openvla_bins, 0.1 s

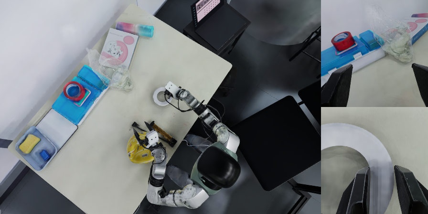R 39 -99 1306, -58 -28 76, 55 -82 12, 24. L -93 92 1046, -57 -76 32, 81 -44 40, 59. Camera 1284, 0 -24 -97

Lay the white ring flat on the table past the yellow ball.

128 128 128 128 128 128 0 128 128 128 128 128 128 182
